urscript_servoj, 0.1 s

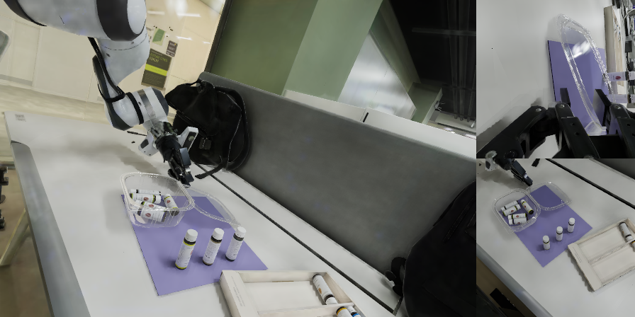R joints 43 79 -8 -49 -41 87 -118, 606 220 43, 9 -89 -44, -23 -45 86, 31. Camera 127 -320 345, 76 61 -24, 65 -68 34
servoj([0.7459, 1.3858, -0.1344, -0.8637, -0.7186, 1.5169, -2.0509])
rq_move(166)

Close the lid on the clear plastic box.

servoj([0.7267, 1.3318, -0.1422, -0.9898, -0.7311, 1.6082, -2.0012])
rq_move(168)
